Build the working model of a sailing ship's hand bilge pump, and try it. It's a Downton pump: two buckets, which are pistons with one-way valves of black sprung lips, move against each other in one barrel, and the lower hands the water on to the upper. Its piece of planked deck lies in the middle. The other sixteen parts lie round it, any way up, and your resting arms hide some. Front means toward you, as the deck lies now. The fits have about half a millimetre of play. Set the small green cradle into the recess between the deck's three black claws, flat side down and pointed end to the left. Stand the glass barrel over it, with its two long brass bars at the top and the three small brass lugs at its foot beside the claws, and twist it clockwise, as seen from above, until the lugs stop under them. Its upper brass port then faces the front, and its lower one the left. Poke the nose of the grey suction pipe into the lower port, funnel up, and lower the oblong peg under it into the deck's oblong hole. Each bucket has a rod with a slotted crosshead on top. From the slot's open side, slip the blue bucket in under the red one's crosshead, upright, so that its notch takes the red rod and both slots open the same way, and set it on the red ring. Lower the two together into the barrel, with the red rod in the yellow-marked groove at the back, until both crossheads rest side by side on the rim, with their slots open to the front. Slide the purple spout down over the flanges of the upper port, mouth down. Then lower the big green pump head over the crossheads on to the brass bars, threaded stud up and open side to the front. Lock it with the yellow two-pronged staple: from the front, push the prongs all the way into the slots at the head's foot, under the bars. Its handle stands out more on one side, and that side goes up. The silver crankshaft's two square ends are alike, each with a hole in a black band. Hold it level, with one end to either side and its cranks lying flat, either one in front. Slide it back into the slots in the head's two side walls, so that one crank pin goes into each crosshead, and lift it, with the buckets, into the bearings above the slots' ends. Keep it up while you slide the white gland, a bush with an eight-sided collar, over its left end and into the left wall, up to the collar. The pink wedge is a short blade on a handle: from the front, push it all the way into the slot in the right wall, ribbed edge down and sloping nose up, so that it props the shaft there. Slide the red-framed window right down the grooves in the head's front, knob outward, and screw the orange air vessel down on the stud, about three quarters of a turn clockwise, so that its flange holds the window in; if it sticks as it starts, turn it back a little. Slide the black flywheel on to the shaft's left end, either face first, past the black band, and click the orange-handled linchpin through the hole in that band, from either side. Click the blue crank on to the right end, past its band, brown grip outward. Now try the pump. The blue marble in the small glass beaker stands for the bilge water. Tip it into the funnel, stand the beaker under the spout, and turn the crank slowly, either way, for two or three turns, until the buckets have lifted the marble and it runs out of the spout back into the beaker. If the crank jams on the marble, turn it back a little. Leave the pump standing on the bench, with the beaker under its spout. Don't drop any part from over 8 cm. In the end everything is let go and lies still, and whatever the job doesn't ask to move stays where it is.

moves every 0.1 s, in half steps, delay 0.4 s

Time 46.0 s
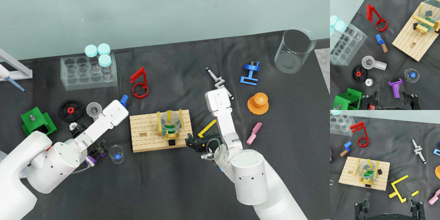C564 R528732348476571566594502533069e590727259 L457738350513581557564537432038e398672253

R562504503501494496500e591446491 L494498513500510512500
R563506501501496496500e597432488 L496500513498512512500
R572500496501492496500 L496502513497518516500
R583498500503494494500 L495502515497518516500
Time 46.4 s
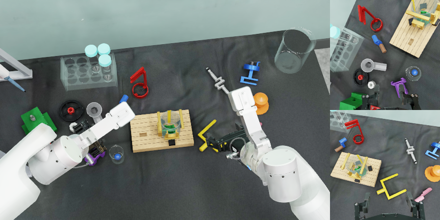C564 R539731349471571564592502540069e610719259 L457738351512583554553541426038e399669257

R574500496501496494500e580414471 L497502518497522518500
R566502491499496496500e573406474 L495504519496526522500
R547500496499498494500 L494504521496528524500
R526504500 L494504521496530524500
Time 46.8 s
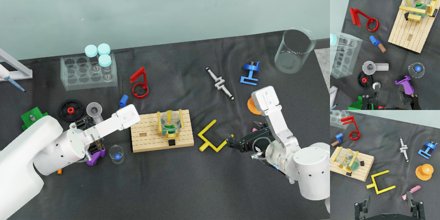C564 R551730348467570564589501545069e626707255 L457739353510585551540543419038e401665261

R508504499 L494502521494530521500
R506504501e512478502 L495502519494528521500
R506502501e514474502 L494504521494530521500
R510500502 L497506520495532519500
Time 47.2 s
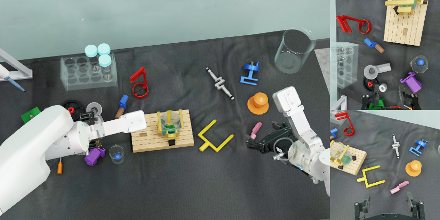C564 R558730347467571563588500547069e636696252 L457741356507588546515545412038e405661267

R504500501 L492504521495530519500
L492504521493530519500
L494506521493530519500
L492506521493530519500
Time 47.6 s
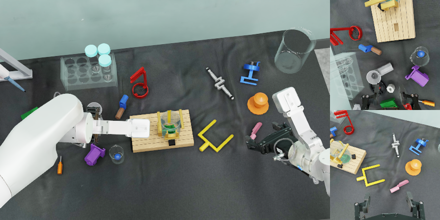C564 R559730347467571563588500547069e637694252 L457742359504591541488541409038e410657273

Re508482503 L493508519493532519500
Re508480503 L493508519493532517500
L495510519493530517500
L493510519491530517500
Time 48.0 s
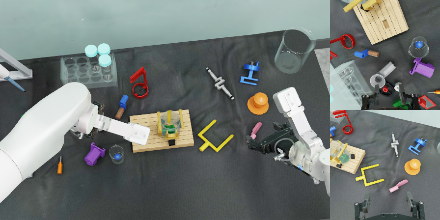C564 R559730347468571562589500546069e637693252 L456744362501594534463532413038e415654278

L495512519491532515500
L493514519491532515500
L493520515489532514500
L493520515489532514500
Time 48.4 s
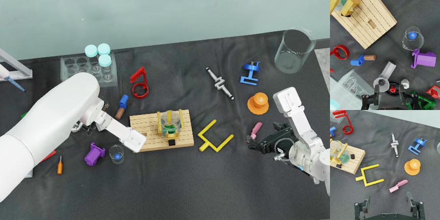C564 R559730347468571563589500546069e638691252 L456747365498596529440521423038e421654283

L491524515489532514500
L492526513492528513500
Re506488501 L494520509495518507500
Re506488501 L495518507497508504500
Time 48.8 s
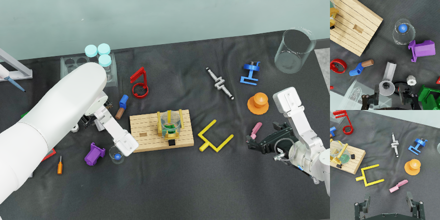C564 R559730347468571563589500546069e638691253 L456750368495597522421510439038e428655288

L495514507500504502500
L495516503498504502500
L495516503
L495516505500504502500
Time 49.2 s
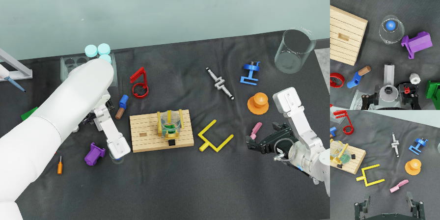C564 R559730347468571563589500546069e639690253 L455754370492598519413503451038e433658291

L495514505
L495508503
L496502501
hold
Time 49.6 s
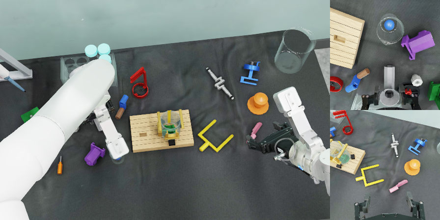C564 R559730347468571562589500546069e639689253 L455757371492598518411501454038e435659292

hold
hold
hold
hold
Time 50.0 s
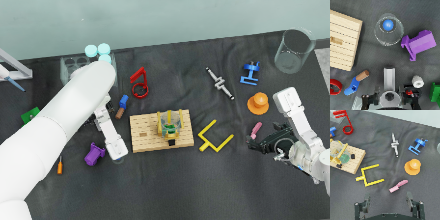C564 R559730347468571563589500546070e639689253 L454758371492598518411501455038e436661292

hold
L497514504
L495526505
L496526501498500502500
L498522500
L500518502
L500520502
L502514502
L502514500
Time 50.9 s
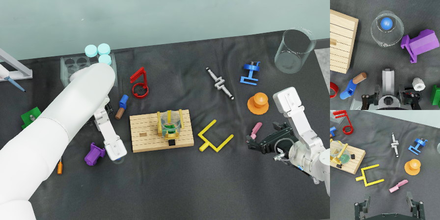C564 R559730347468571563589500546070e639689253 L453762372491598518411501454038e437663293

L500514500
L500518500
L500516500
L500510500
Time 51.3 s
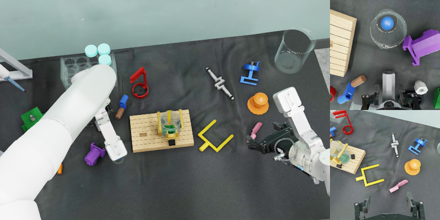C564 R559730347468571563589500546069e639689253 L453765373491598518411501454038e438665293

L500504500
hold
L502502498
hold
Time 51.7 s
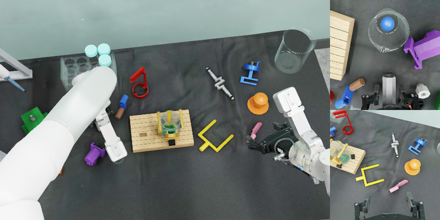C564 R559730347468571563589500546069e639689253 L453767373491598518411500454038e439667294

hold
L502502498500500500462
L502500500500500500462
L500500500500500500474
L500500500500500500477
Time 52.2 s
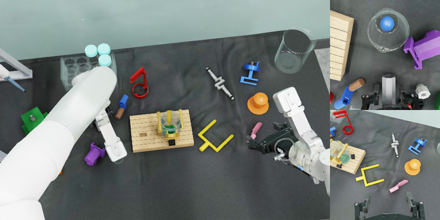C564 R559730347468571563589500546069e639689253 L453767373491598518411500454038e439667294

L500500500500500500477
L500500500500500500477
hold
hold
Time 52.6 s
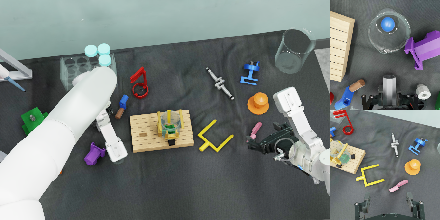C564 R559730347468571563589500546070e639689253 L453767373491598518411500454024e439666294

L500488500
L500476500
L500466502
L499464504
L501476504
L502488502
L502496500
L502496502
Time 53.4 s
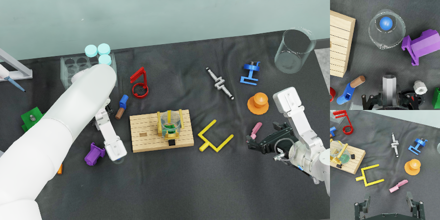C564 R559730347468571563589500546070e639689253 L453763372491598517411500455024e438664293

L499496504
L499496504
L502496502
hold
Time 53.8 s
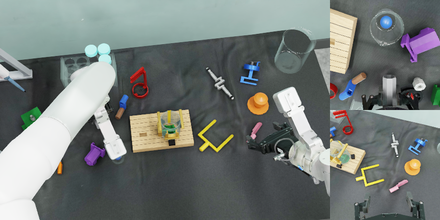C564 R559730347468571563589500546070e639689253 L453762372491598518411500455024e438663293

hold
hold
hold
L505480497500488498490
L507462495499478496490
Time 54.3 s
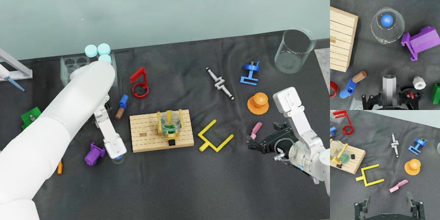C564 R559730347468571563589500546070e639689253 L453761373491598518411500454024e438663293

L515460496499470492490
L519470493499466492490
L524480488497464491490
L526484488497464491490
L529490487497464491490
L531494485497464493490
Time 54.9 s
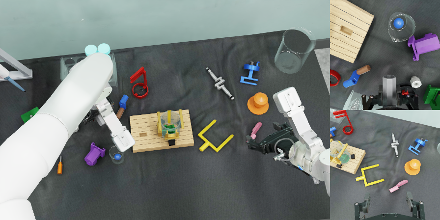C564 R559730347468571563589500546070e639689253 L456755371492599515423503437024e437660293

L531496485497464493490
L535500484497466493490
L535502484497466493490
L538506482495464493490e519492507
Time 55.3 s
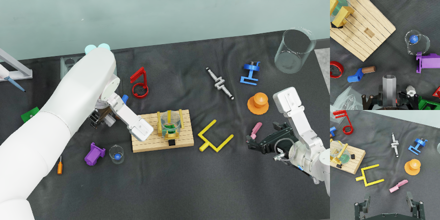C564 R559730347468571563589500546070e639689253 L461753368494599511443506418024e437660293

L540508482495464495490e525492508
L530506489496466499490
L537510488496464497490
L540512489495462495490
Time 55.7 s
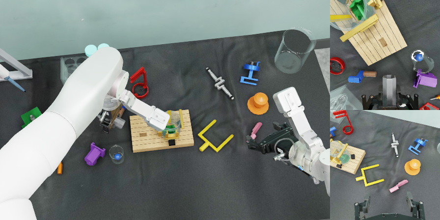C564 R559730347468571563589500546070e639689253 L469753365498600507467506406024e438660293

L542516491495468495490
L538518494496474497490
L531518495496478499490
L519512497498486500490e521500506
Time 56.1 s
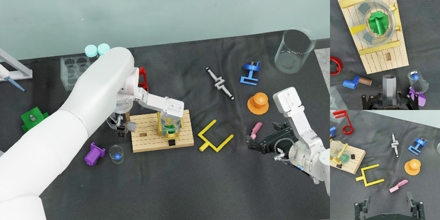C564 R559730347468571563589500546070e639689253 L476754362499600503494503400024e443660295

L514510500498494500490e517496505
L505508505
L512510502500498500490
L511514498
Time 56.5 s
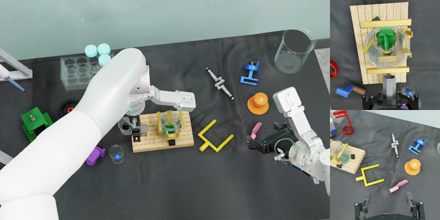C564 R559730347468571563589500546070e639689253 L483757361501600500509500400024e447663296

L512512500500496500490
L514510502
L510508502
L504506501
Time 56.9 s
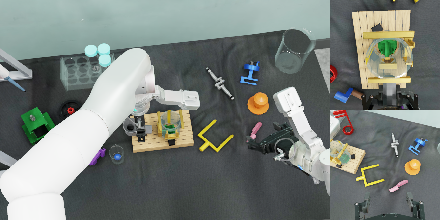C564 R559730347468571563589500546070e639689253 L485758362500600500510500401024e450663297

L502504500
hold
hold
hold
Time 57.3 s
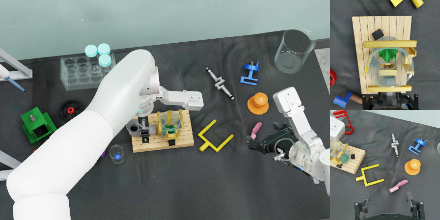C564 R559730347468571563589500546070e639689253 L487759362500600500512500401024e452664297

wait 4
L500504502
L501508504
L508508503
L512504502
L510502500
L506500499
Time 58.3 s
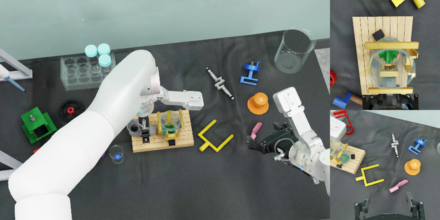C564 R559730347468571563589500546070e639689253 L487760362500600501512501401024e453665297

L504502499
L506500501
L506500501
L506500501
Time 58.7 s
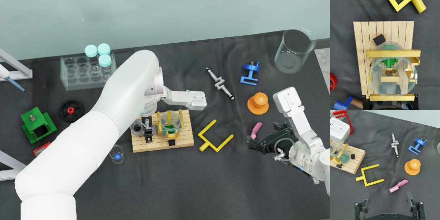C564 R559730347468571563589500546070e639689253 L489761363500600501512501401024e455666297

L506500501
L506500501
hold
hold
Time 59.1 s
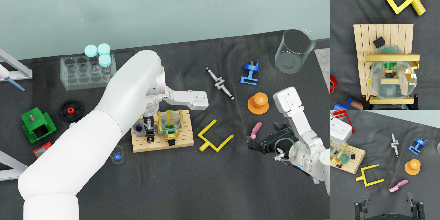C564 R559730347468571563589500546070e639689253 L490761363500600500512500401024e456666298

hold
hold
L500502500501500494490
L500502498502498490490
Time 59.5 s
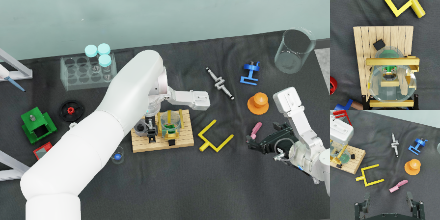C564 R559730347468571563589500546070e639689253 L491761363500600500512500401024e456667298

L498504498500498488490
L498504500500500486490
L498506500503500484490
L496506499503500484490
L498504500502502490490
hold
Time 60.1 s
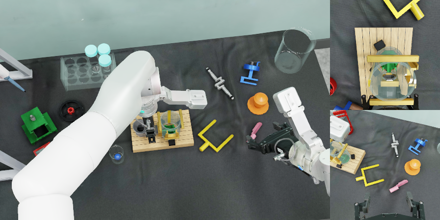C564 R559730347468571563589500546070e639689253 L491761363508600501513500401024e452667297

hold
hold
hold
hold
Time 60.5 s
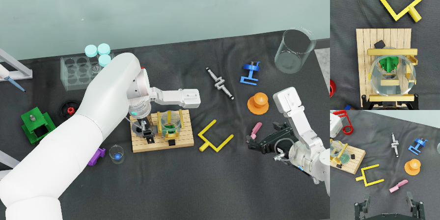C564 R559730347468571563589500546070e639689253 L491762363515599502513500401024e447668296

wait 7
L500504500500500500514
L500504500500500500509
L498502500500500500507
hold
hold
hold
L496478499
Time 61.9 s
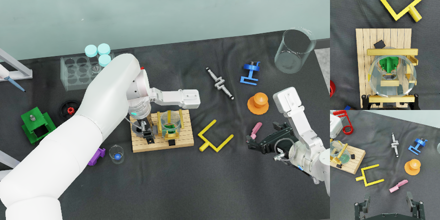C564 R559730347468571563589500546070e639689253 L491762363516599502513500401032e447668296

L494460499
L491446503502496498500
L492444501505494497500
L488450508514486490500
L485456514521478483500
L482468513521476481500
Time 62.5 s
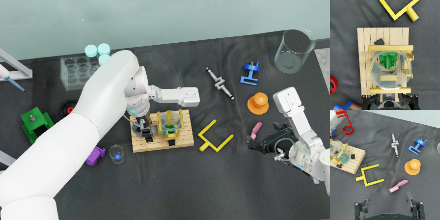C564 R559730347468571563589500546070e639689253 L490756362516599502513500401032e443665295

L483474515522476479500
L485484514520476479500
L481488515518476479500
L483492517518478477500
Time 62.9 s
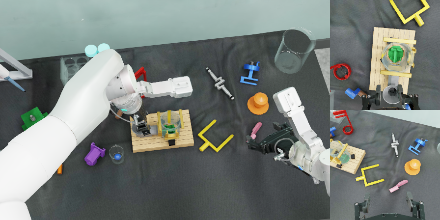C564 R559730347468571563589500546070e639689253 L487747366523596518527512404032e432662290

L483494519519478475500
L483496517517478474500
L483498519517478474500
L482500521517480472500
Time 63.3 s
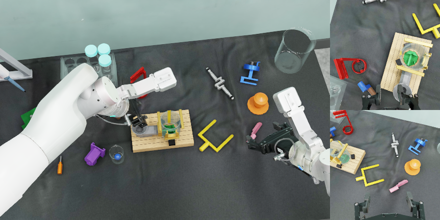C564 R559730347468571563589500546070e639689253 L484743371532587538544521413032e420667283

L482502521515480472500
L482502523515480472500
L486502524515482472500
L486506524515484472500
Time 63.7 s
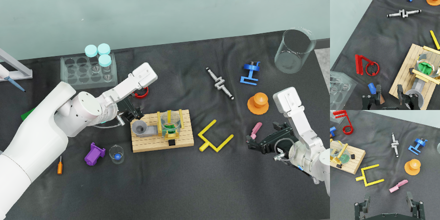C564 R559730347468571563589500546070e639689253 L481741376541573554561522424032e413674276

L483508528515482470500
L483510530515484470500
L487512530513486470500
L497514532513486470500
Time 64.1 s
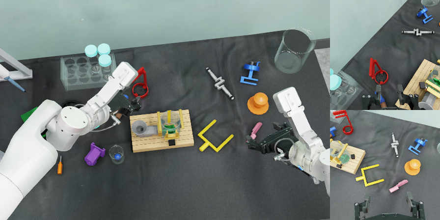C564 R559730347468571563589500546070e639689253 L478740382547557568574517435032e410681271

L501514531511488473500
L502516523507492481500
L505510519504496489500
L508510514501498494500
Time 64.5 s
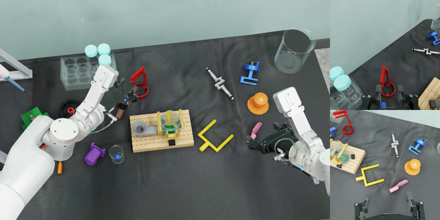C564 R559730347468571563589500546070e639689253 L476740389549537579583507444032e412688269

L510506514501498494500e517520505
L508506514e517518505
L508508512501498496500
L506508511
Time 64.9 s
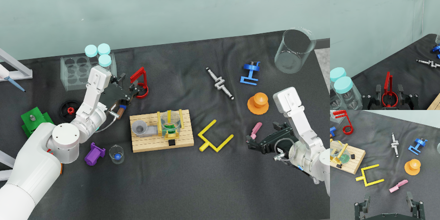C564 R559730347468571563589500546070e639689253 L477742393550529582585502448032e416693270

L507508509500500498500
L503504505
hold
hold
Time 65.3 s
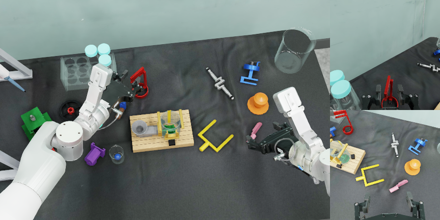C564 R559730347468571563589500546070e639689253 L478743395549527583586500448032e419696272

hold
L506506513500500498492
L512510522500500498492
L513506518500500500494
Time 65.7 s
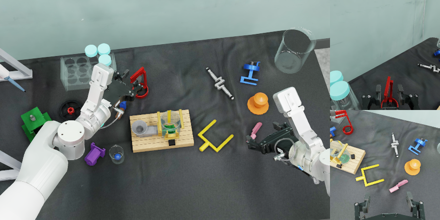C564 R559730347468571563589500546070e639689253 L479743396550527583586500448032e421697273

L511500518
L509502518
L509504516
L507502509
L505502509
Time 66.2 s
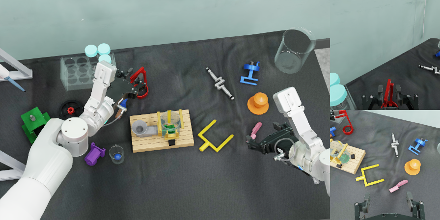C564 R559730347468571563589500546070e639689253 L481744399550526583586500448024e424697275

L506504511
L510504514
L510502512
L505500507
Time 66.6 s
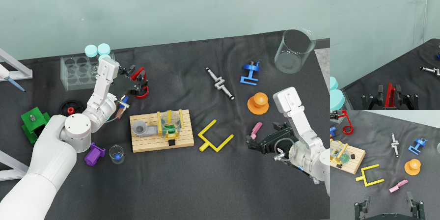C564 R559730347468571563589500546070e639689253 L482745402550526583586500448024e427698277

hold
hold
hold
hold
